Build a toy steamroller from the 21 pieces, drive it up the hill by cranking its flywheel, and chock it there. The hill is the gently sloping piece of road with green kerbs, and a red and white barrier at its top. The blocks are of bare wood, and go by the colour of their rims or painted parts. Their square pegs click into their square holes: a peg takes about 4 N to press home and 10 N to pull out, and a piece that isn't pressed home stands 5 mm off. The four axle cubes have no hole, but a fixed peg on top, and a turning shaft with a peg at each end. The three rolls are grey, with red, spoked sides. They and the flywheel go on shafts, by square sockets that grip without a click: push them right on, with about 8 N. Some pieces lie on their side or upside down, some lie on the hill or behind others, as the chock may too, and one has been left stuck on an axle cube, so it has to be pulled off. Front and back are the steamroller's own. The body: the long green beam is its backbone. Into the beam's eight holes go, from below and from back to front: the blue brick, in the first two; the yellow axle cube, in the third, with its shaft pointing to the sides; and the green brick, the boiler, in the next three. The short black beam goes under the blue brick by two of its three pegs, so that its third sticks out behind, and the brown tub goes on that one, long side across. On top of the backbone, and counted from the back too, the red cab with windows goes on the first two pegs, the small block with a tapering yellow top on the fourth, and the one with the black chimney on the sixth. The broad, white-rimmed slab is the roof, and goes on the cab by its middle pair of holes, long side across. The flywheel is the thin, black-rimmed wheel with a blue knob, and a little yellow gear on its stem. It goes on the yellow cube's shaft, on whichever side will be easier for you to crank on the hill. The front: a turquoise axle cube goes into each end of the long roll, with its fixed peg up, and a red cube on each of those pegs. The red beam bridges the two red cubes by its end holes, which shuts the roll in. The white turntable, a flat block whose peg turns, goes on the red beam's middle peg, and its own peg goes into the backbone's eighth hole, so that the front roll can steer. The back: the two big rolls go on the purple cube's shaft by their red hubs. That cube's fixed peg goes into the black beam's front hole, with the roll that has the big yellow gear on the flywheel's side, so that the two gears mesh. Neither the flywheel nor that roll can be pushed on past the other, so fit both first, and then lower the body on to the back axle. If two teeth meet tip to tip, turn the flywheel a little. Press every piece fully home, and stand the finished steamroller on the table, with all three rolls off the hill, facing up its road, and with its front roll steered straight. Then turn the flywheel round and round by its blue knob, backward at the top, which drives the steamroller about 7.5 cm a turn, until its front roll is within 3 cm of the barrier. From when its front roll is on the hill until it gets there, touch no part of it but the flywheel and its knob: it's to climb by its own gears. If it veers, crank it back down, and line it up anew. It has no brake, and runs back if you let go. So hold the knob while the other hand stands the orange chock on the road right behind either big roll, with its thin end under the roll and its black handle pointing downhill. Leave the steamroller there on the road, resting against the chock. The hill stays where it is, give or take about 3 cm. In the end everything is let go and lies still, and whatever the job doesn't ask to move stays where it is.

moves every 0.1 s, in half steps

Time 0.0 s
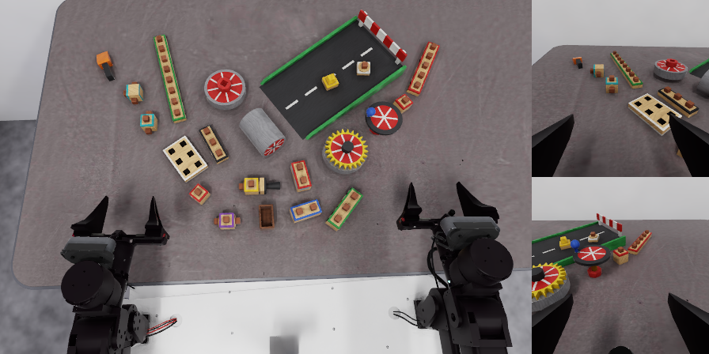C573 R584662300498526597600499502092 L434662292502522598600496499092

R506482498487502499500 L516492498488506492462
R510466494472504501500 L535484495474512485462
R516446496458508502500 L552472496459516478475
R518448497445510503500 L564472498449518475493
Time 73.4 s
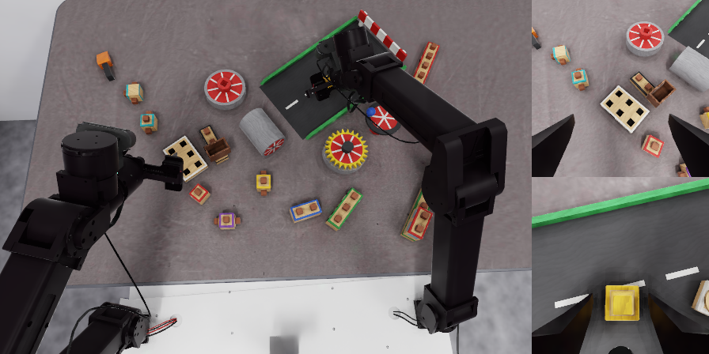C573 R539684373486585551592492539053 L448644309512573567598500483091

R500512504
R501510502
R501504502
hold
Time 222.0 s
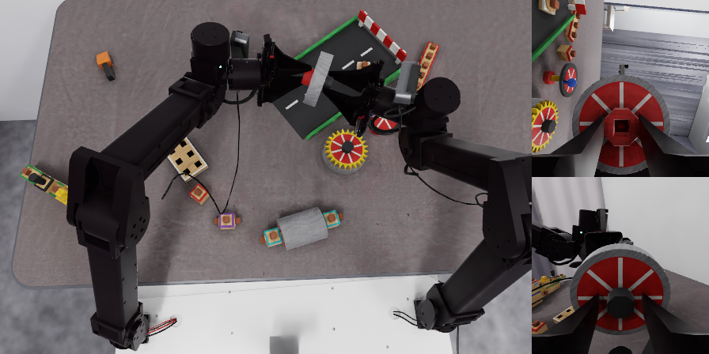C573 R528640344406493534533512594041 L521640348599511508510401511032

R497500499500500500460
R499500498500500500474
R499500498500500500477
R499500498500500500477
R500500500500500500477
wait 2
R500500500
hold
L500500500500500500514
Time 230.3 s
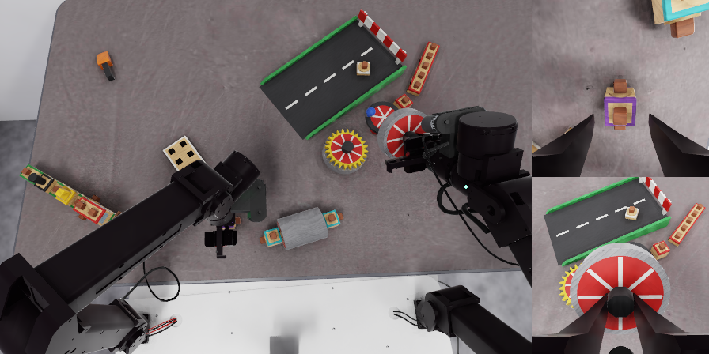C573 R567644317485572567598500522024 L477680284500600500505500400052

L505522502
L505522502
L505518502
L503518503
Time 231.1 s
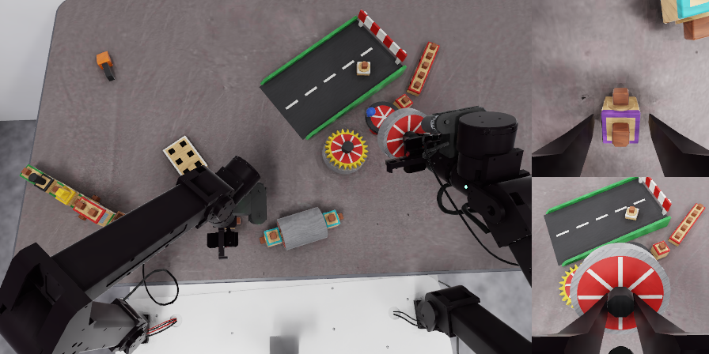C573 R567644317485572567598500522024 L477686284500600501504501400052

L503506503
L503502503
L503502501499502498460
L503502501499502498460
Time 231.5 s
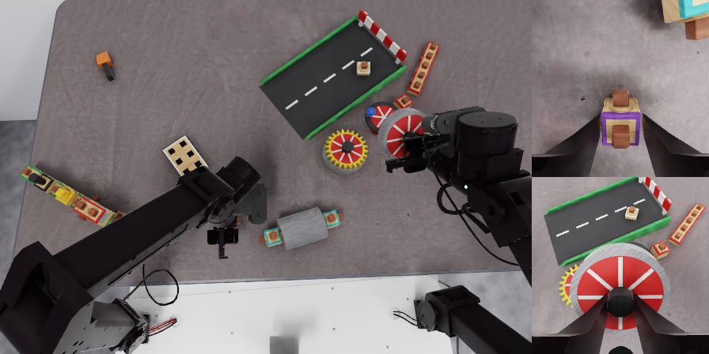C573 R567644317485572567598500522024 L478686284500600501504501400035

L503502501499502498461
L502502499499502498470
L502500499499500498470
L504500498499500498470
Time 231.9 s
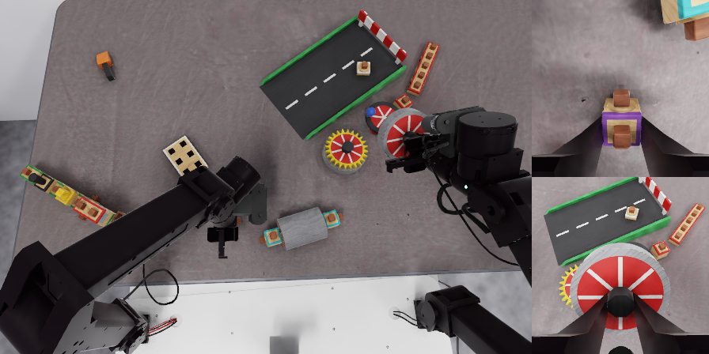C573 R567644317485572567598500522024 L478687284500600501503501400031

L502502499
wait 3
R478492498499488503490 L504470500
R455482497499476507490 L505438502
R428474488496462512490 L498412505515498511490
R414474479493454516490 L490408502530494520490
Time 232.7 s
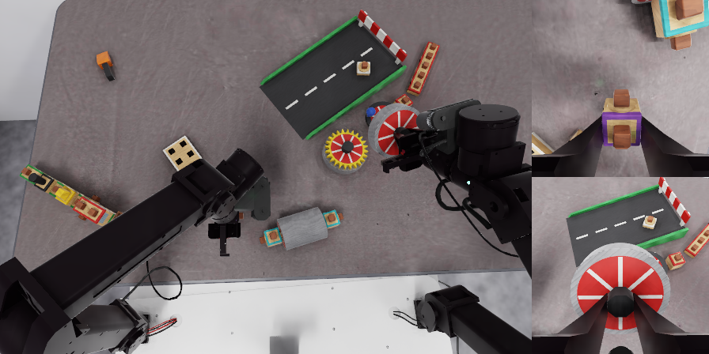C573 R559639317472571565593504536024 L480676285500600506503506400031

R409470472493450516490 L488414503545492525490
R411468467493448516490 L487420510555488523490
R415464461493448516490 L492422512561484518490
R415462457494448517490 L495420515565484510490
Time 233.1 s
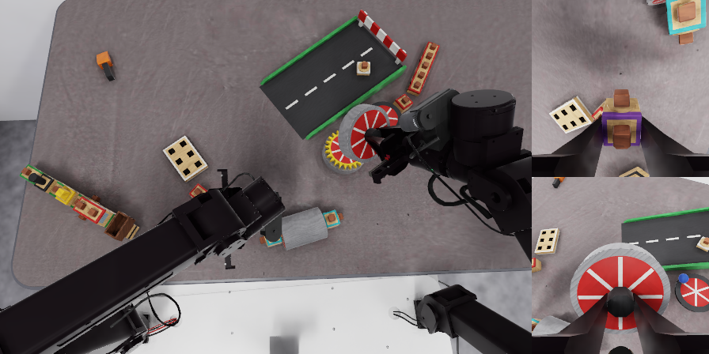C573 R543631312448568551577513562024 L480662285489592537504537407031

R417460450495450519490 L500416515565484502490
R422460445495450519490 L499412513563484496490
R427456441495448519490 L501410508563484490490
R429454438495448519490 L502408506563486485490
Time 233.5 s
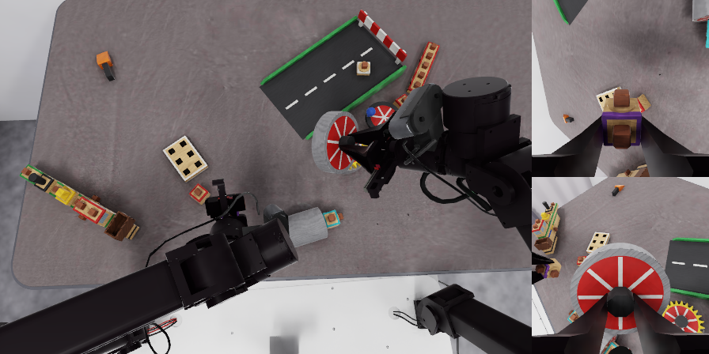C573 R530622304428561533554520582024 L483648285489574567512568427031

R432452433496448521490 L500406500561488480490
R435450429496450523490 L501402497559488476490
R439448425495450524490 L499400492557488470490
R444446426495450524490 L497400488556490469490
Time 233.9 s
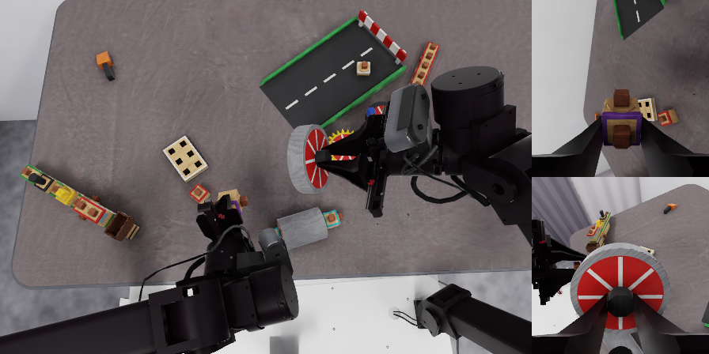C573 R518612294414551511526523594024 L485633283496550587526584453031

R451452427494452522490 L495404487550492469490
R454458430494456522490 L495412487546492469490
R457480446493470514490 L506430493533494476490
R455500464493482509490 L515442500524494484490
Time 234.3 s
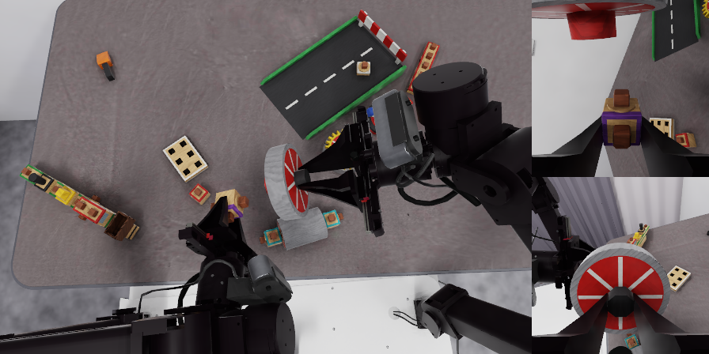C573 R510605284409542493503524597024 L486621280501531595539587471031

R471506482493490505490 L510460504515494490490
R488506492493496503490 L499472503510494494490
R497504493494498500490 L493478503509496496490
R499502492494496500490 L491480504509496496490
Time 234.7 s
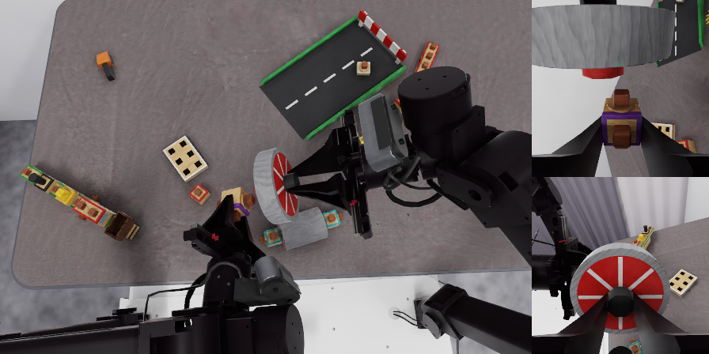C573 R508606284409541492502525597024 L488619280502530595541587472031

R498500490494496500490 L491480504510496498490
R498502490494496500490 L493482503510496498490
R498502490494496500490 L494486502506498500490
R499502492496496502490 L496492502
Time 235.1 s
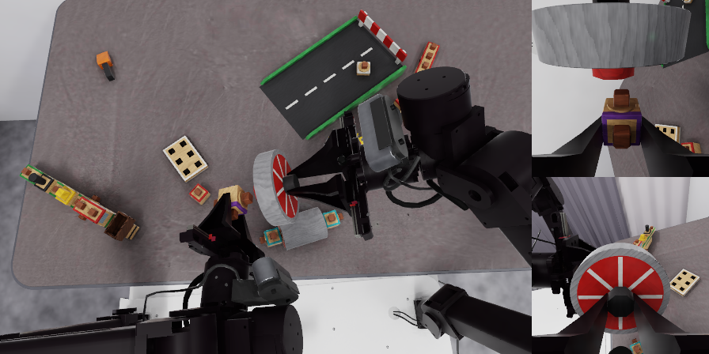C573 R507606283409540490501526596024 L487617281501527596542587476031

R500502494 L498496501
hold
hold
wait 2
L508494499499498498490
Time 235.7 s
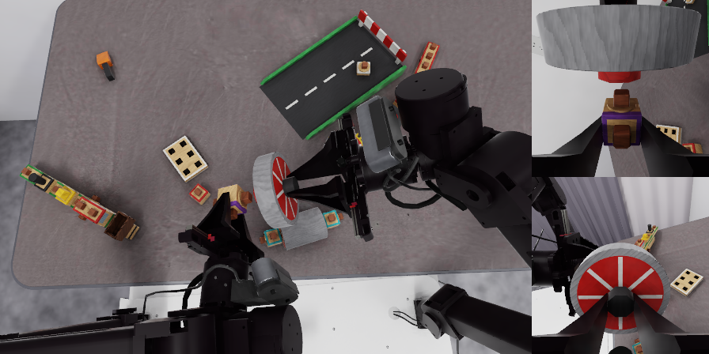C573 R507606282409540489500527596024 L487617281500526597542587476031

L517490500
L514490498
L508496499
L504496500
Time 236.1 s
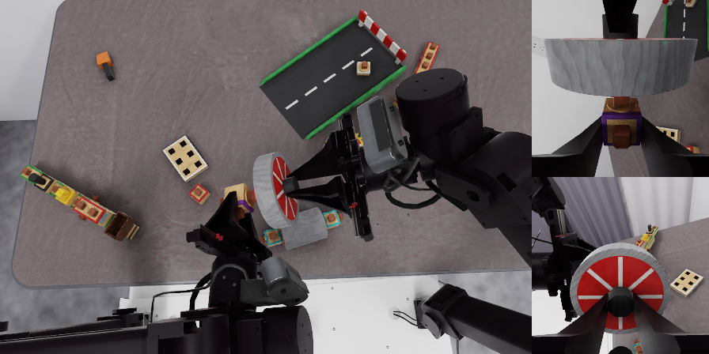C573 R507606282409540489500527596024 L490616281500526596543587476031

L504498500
L504496500
L506498500
L504498500
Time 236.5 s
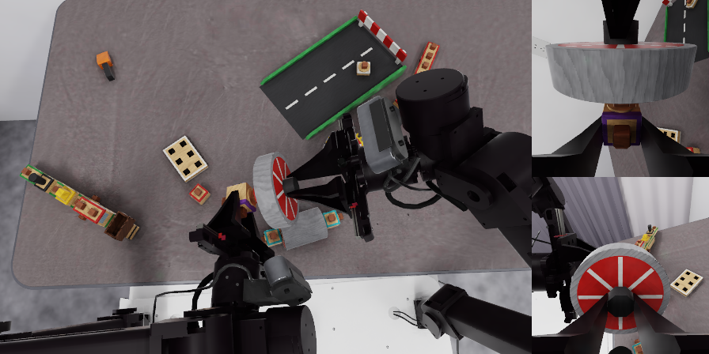C573 R507606282409540489500527596024 L491615281500526597543587477031

hold
hold
hold
R498502501497500499490 L511496500500502496490
R496506500 L517492500501504493490
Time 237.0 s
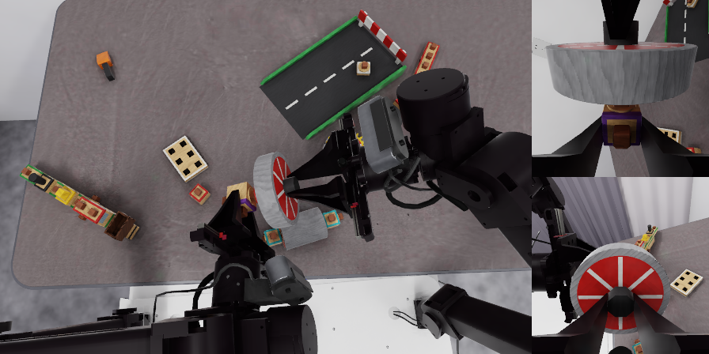C573 R508606282409540489500527596024 L491615281500526597542588477031

R494510500497498497490 L525488498502504488490
R492516501 L532486498500502485490
R494514500 L524488497500502489490
R494518500496498495490 L522488495500502485490
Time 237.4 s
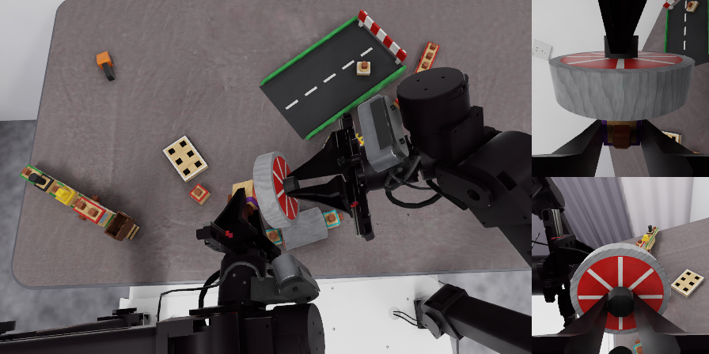C573 R508606283409539489500528596024 L493614281500525597543587477031

R491520499495498493490 L526486494501504480490
R490520497496498495490 L526488494501504480490
R492520497496498495490 L526488494501504480490
R493516499 L521492494500502485490
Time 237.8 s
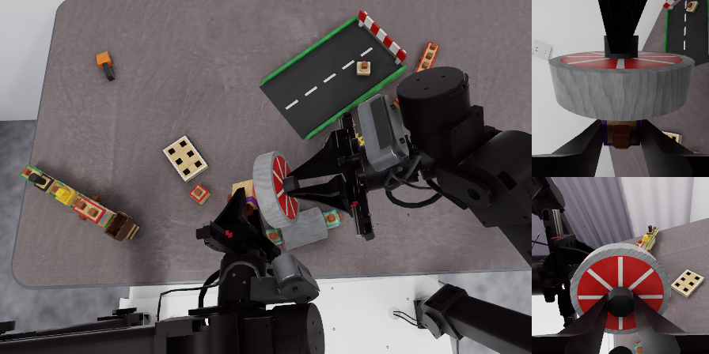C573 R507606283409539489500528596024 L493614282500526597543587477031

R496512500498500496490 L516494496502502488490
R498510501 L509496496501502491490
R498508501 L507498497500502496490
R500504500501500497490 L503500497499502498490
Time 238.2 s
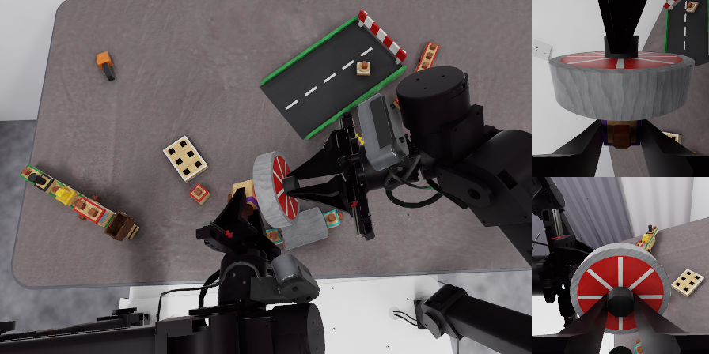C573 R508606283409540489500528596024 L493614282500525597543587477031

R501502502 L499502498498502501490
hold
R501504502
R501506502 L501504497
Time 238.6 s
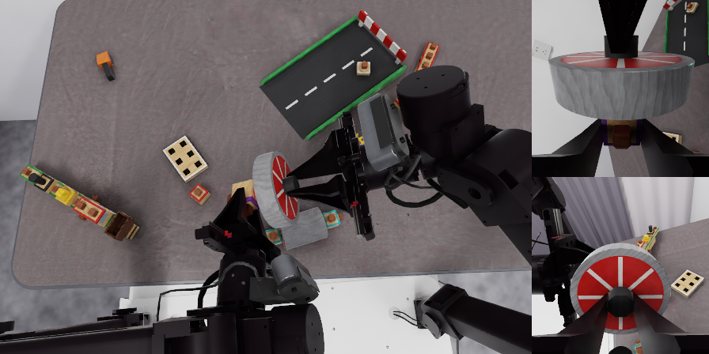C573 R507606282409540488500527596024 L493613281500525597543587477031

R501506502 L501504497
R501504502
R501504502
R501504502
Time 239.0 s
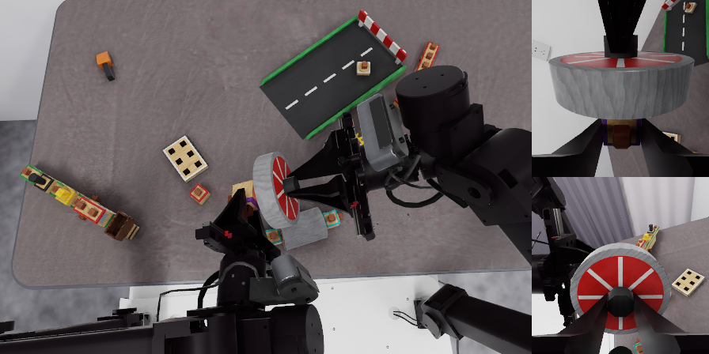C573 R508606282409540488500528596024 L493614281501526597543587476031

R501502502
R502502504
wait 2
L500500500503500501526
L500500500502500499526
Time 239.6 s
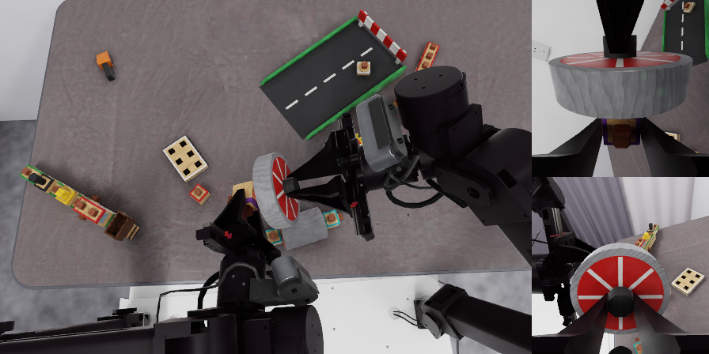C573 R508607283410541489500528596024 L493614281501526596542587476043

L501498502502498499522
R498494496 L499496503502498499505
R498496496 L497498503
R498496496 L496498502
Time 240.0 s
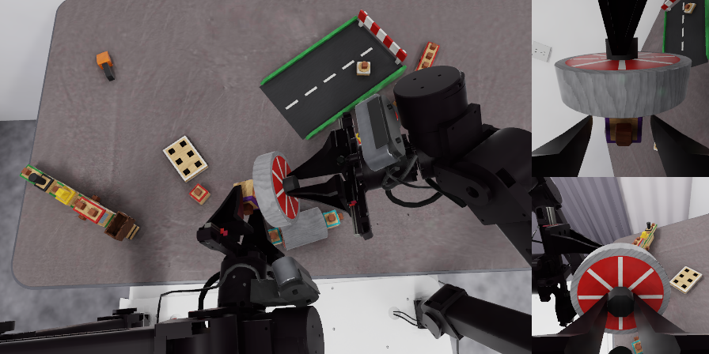C573 R508607283410542489501528596024 L493614281501526597543587476056

R498494496
R498496496
R498496496
hold
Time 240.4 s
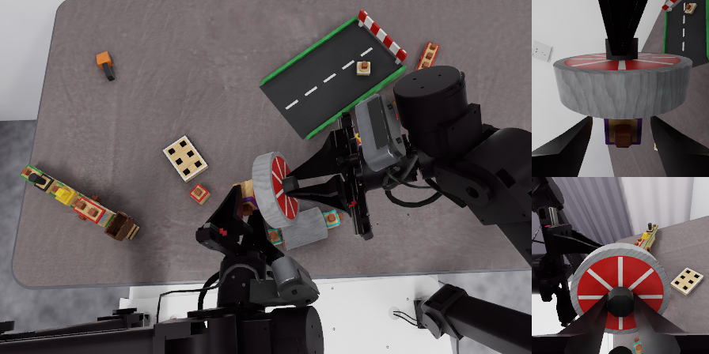C573 R507606283409541488500527596024 L493614281501525597543587477056

hold
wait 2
R515500526508502499490
R530500553516502496490
R548506580524502490490
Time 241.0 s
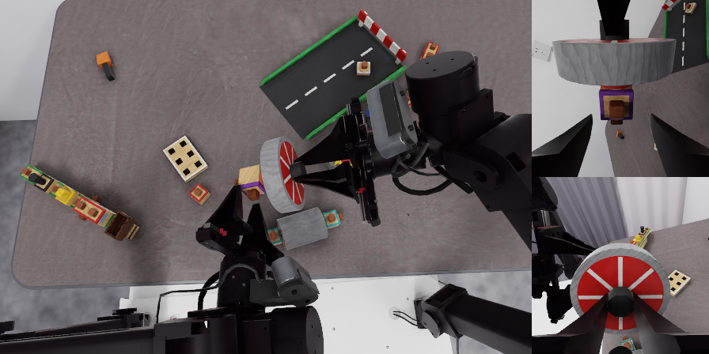C573 R511605289409542493502521598024 L493614281501525597543587477056

R557514587529498486490
R562522585537494485490
R561526577541492483490
R552532565546488481490
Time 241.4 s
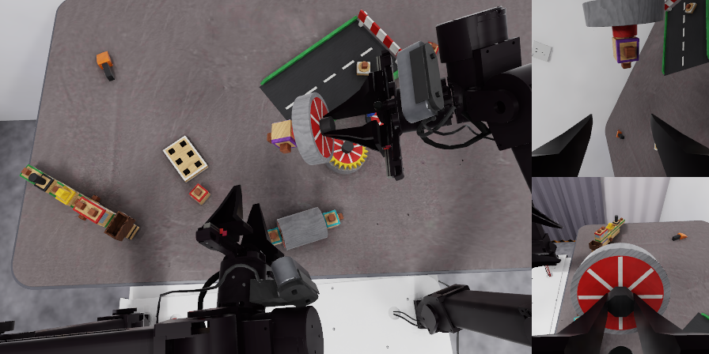C573 R522607306413549503501496600024 L493614281501525597543587477056

R545540562551488477490
R527548556556486473490
R513548553560488471490
R493544546564490472490
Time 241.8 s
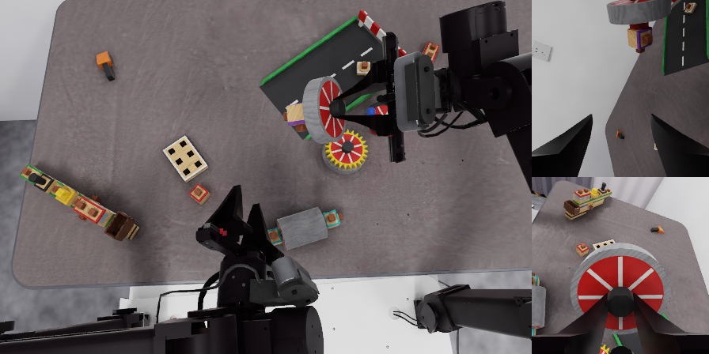C573 R526615316421559516490461592024 L493614281501525597543587477056

R482536540567492475490
R464522530570494480490
R457514526571498484490
R451510518572504490490
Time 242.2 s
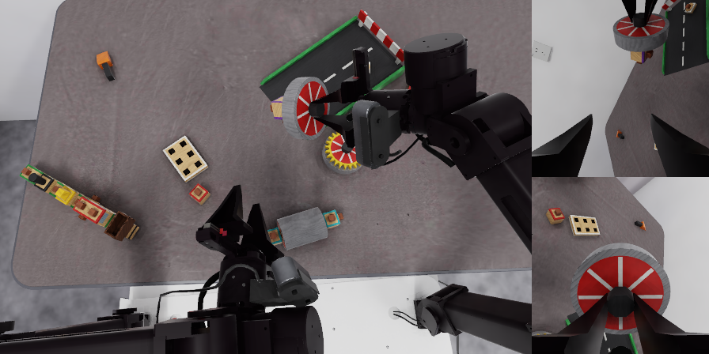C573 R518621319426556536479429567024 L493614281501525597543587477056

R448508510571506495490
R453512495570510497490
R456514483570512502490
R469522465564514504490
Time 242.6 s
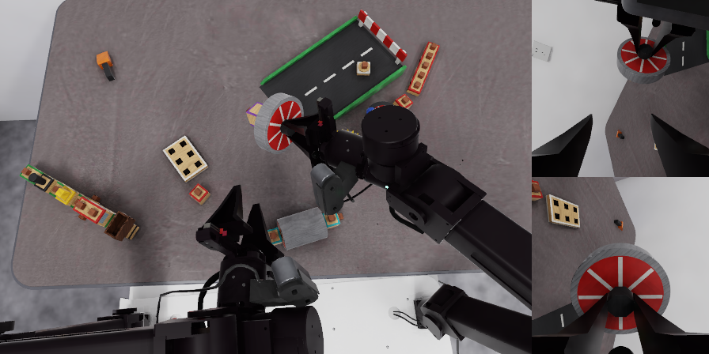C573 R508627314426542553476411538024 L493614281501525597543587477056

R479526453559514508490
R499532444551516509490
R514536438545516510490
R528532441538516508490 L506504510487494488500
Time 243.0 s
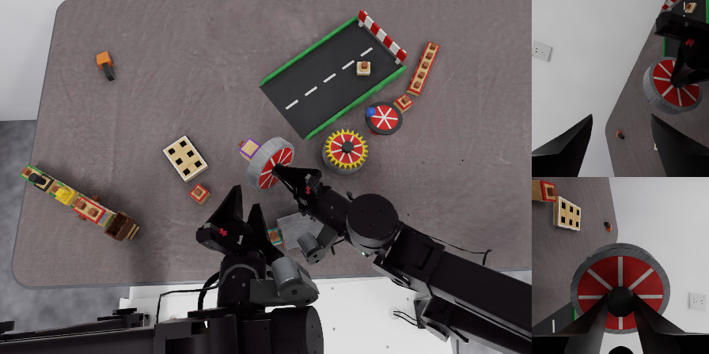C573 R505641297426522563478403508024 L493614281500526597543587476056

R537530448532516509490 L510510520476488477500
R538516467523516508490 L511520528463480461500
R537510479518514508490 L512526530455476453500
R525494498512514508490 L511530526454470450492
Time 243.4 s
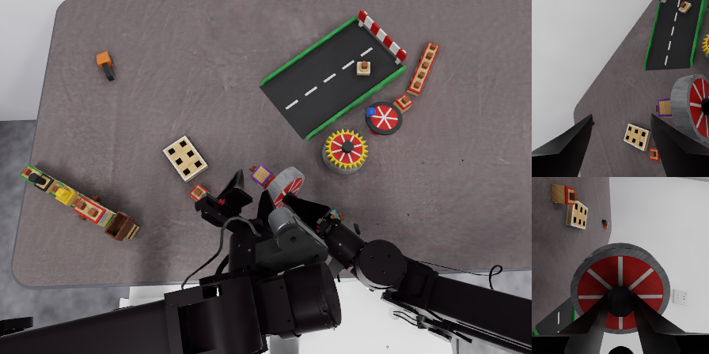C573 R510648288426513566479402496024 L495616287496547588566568467054

R516488508507512506490 L509532522452466450492
R510482513503512507490 L505532517453462452494
R510488513502510506490 L503532514455458453500
R510488513502510506490 L502532510456456455500
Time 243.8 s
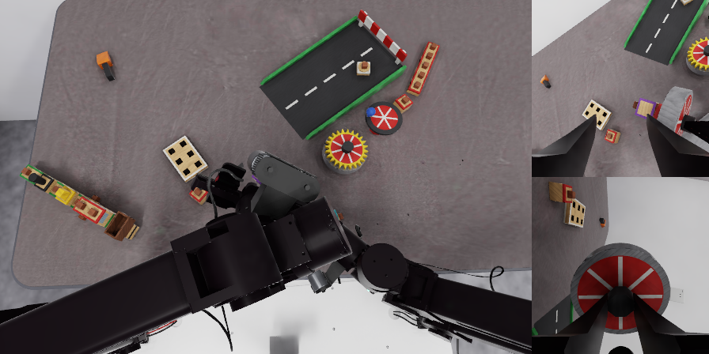C573 R511647288427511567481402495024 L496621292493571570590535474048

R509490511502510504490 L501532508456454455500
R508494510501508502490 L500530506459452456500
R504496505 L504528505459450458500
L503528503458448461500
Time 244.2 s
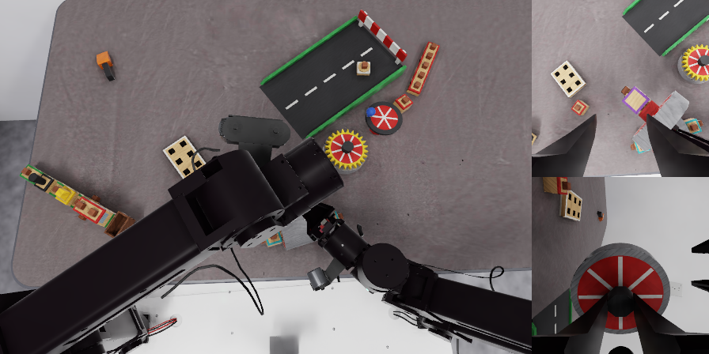C573 R512646289429510570481402495024 L496626294496587548600505500048

L503528503459446463500
L503528501459446463500
L505528502458446465500
L508524503458444465500
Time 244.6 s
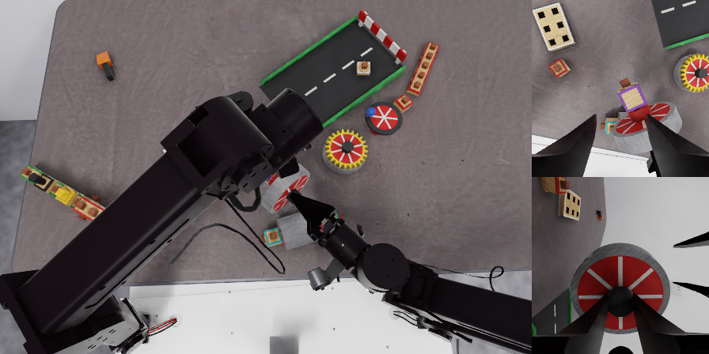C573 R512646289430510570482402495024 L496630296503596528594488532048

L509524505459444467500
L514526507463448472500
L517530510466454475500
L520538511479474485500
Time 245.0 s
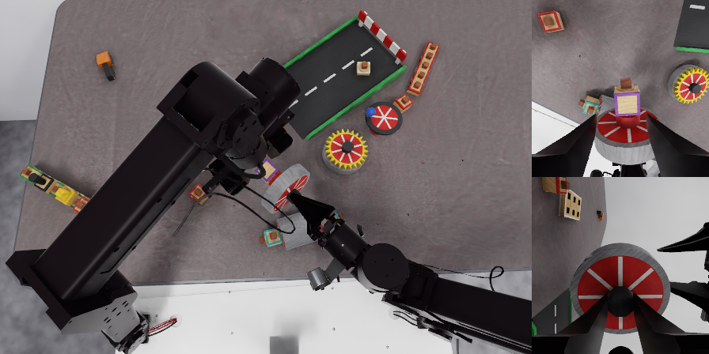C573 R512646289430510570481402495024 L498635299515599507572484567048

L524542512491490493500
L520528507
L512512502
L504502498
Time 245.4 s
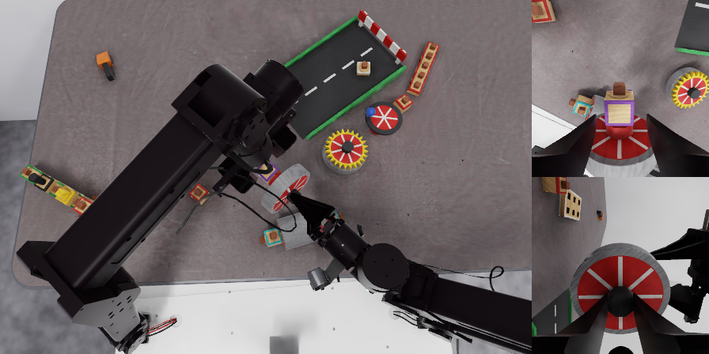C573 R512646289430510570482402495024 L500640301517598506569484570048

L503502497
L503502497
hold
hold
hold
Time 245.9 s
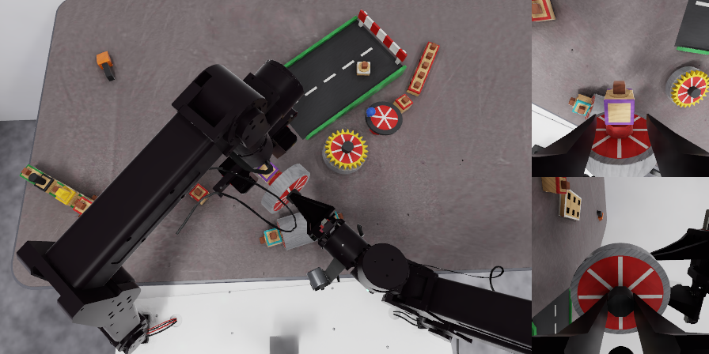C573 R512646289430510570482402495024 L501640301517598505570484570048

hold
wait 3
L499514498499498498500
L501524497
L504516500
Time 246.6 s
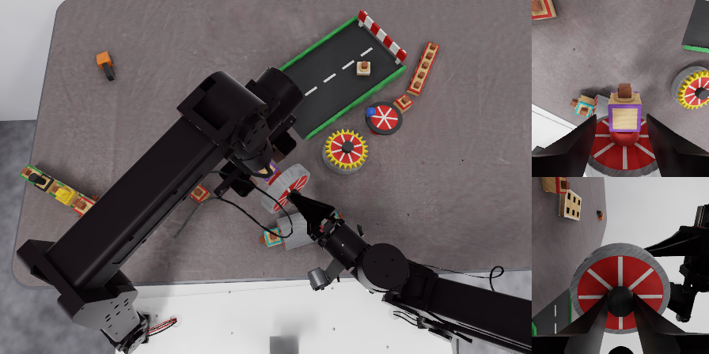C573 R512646289430510570482402495024 L501643300517599503570486570048

L506510504502496495500
L506512504
L504512505
L504506505
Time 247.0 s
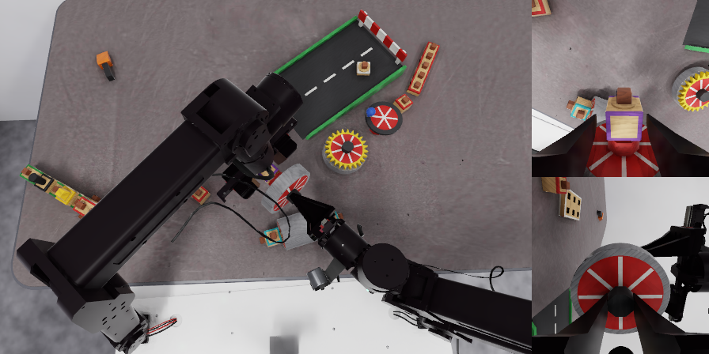C573 R512646289430510570482402495024 L501646300518598504569485570048

L503504503
L503508503
L503512503
L503508503
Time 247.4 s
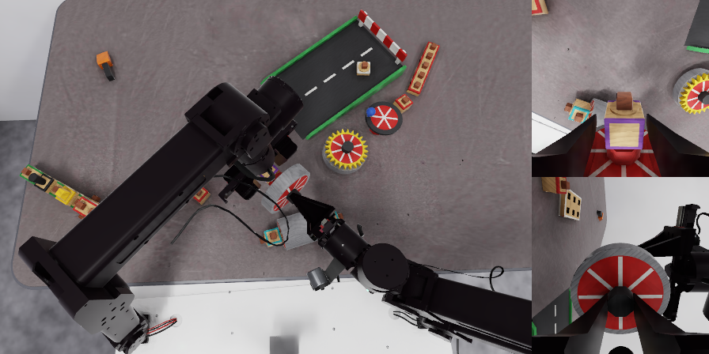C573 R512646289430510570482402495024 L502649300518598504569485571048

L503502503
L502496504
L501496502502500499460
L501496502502498499460
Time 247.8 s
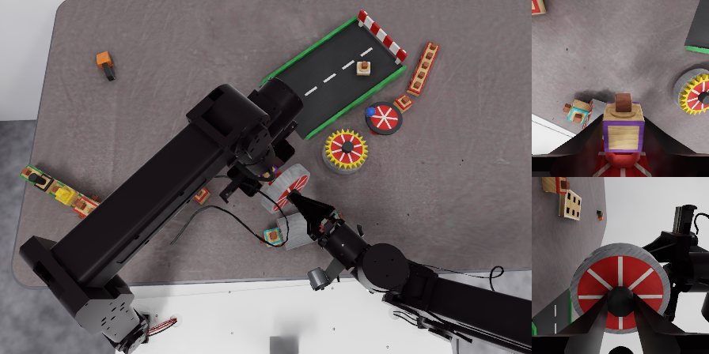C573 R512646289430510570482402495024 L502649301518598504569484571033

L501496502502498499466
L500496500502498499470
L500496500502500499470
L500498500500500500470
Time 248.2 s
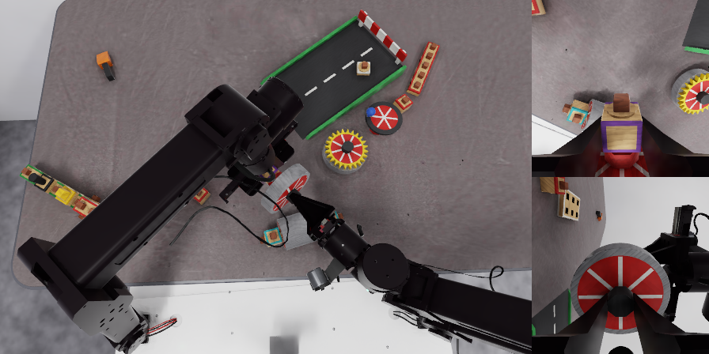C573 R511645289429509570482402495024 L502649301518598505569484571031

hold
R503504501
R503504501
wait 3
R500502500500500500526
R500502500500500500526
R500504500499500498522
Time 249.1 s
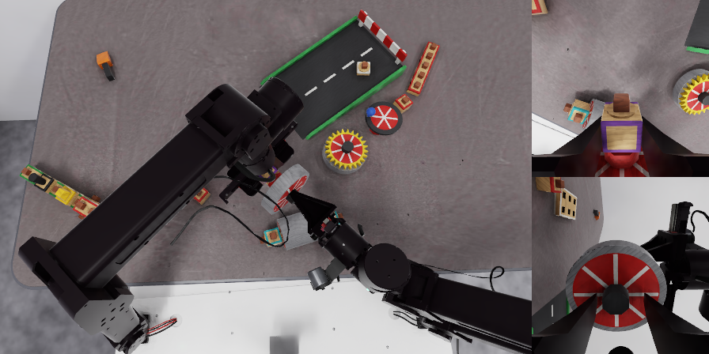C573 R512645289430508571483402495047 L502649300518598504569485571031

R499508498
R499508498
R499504498
hold
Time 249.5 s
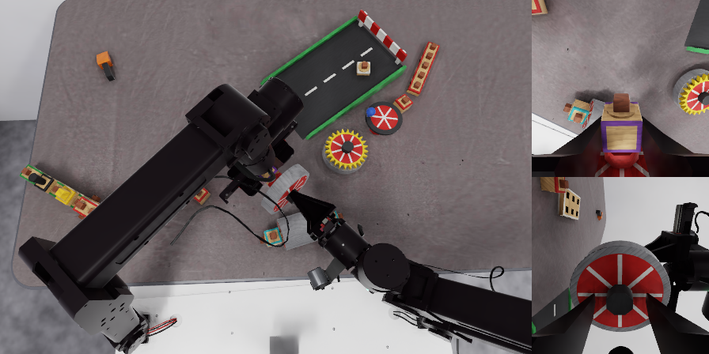C573 R512645289430509571482402495049 L502649300518598504569485571031

hold
hold
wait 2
R520496479 L481494512510510498490
R539490458 L461490522518520497490
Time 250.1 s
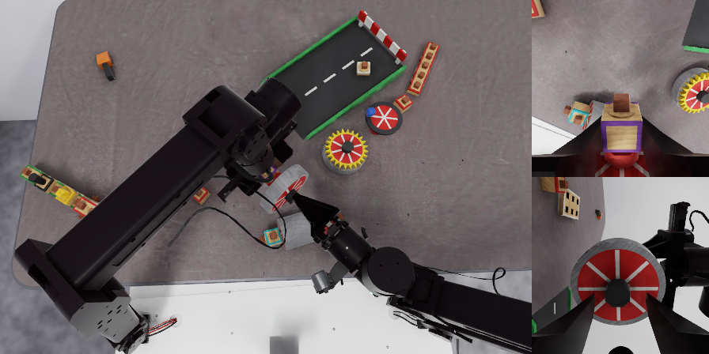C573 R514644287429509570483402495049 L500648301519598506571482568031

R526498485490506485500 L438484534529530497490
R507510523478512468500 L427482538537538500490
R498520555468516459500 L422484536542542502490
R497526568462516455500 L420484532543544506490
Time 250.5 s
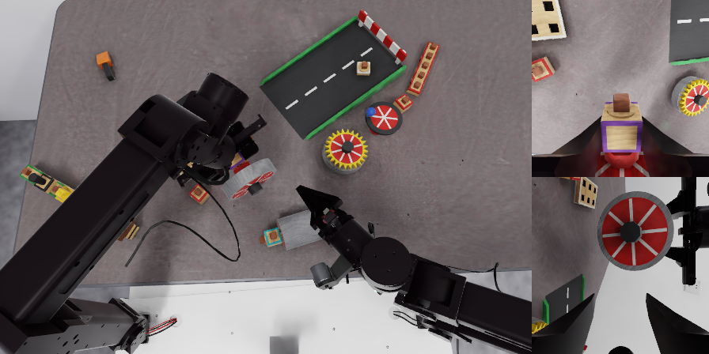C573 R515642290437525573469405506049 L488646306523595520581470550031

R503532572457516457500 L421486528546542512490
R508534568454516460500 L422488525545542516490
R520538565452518466500 L421490519545540521490
R527540562450518468500 L422490516546538522490
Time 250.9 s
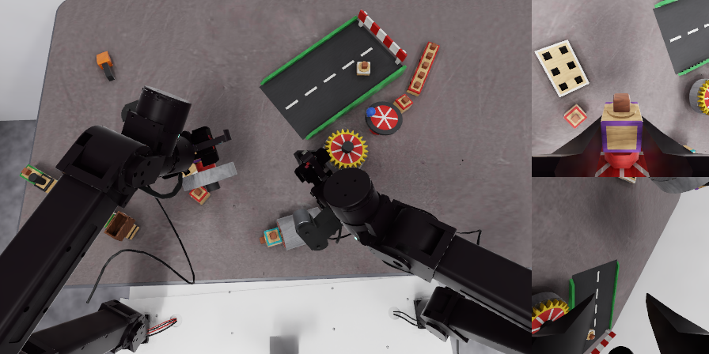C573 R517646307459561568449423538049 L470645309522589541594469517031

R538540556447520472500 L421492513546536529490
R543538547446520474500 L420492511548534532490
R552536537443522478500 L429494505541530533490
R558536532442524480500 L435494505540528534490
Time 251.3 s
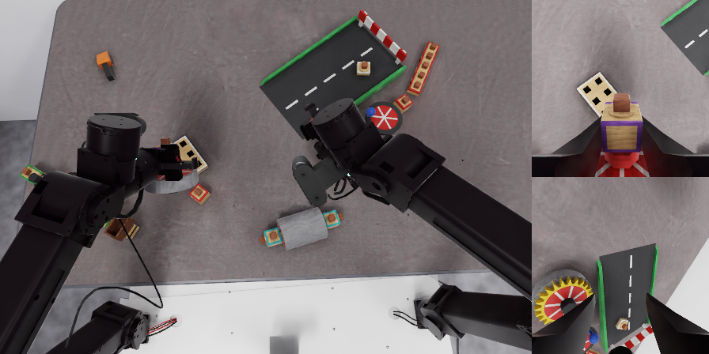C573 R525650319480584551448447567049 L454645309515580558599486493031

R565534523441528483500 L452494504531522528490
R567534516440528485500 L465494505524516523490
R569532504442530489500 L483492507516510513490
R570532497441530492500 L495490509510504504490
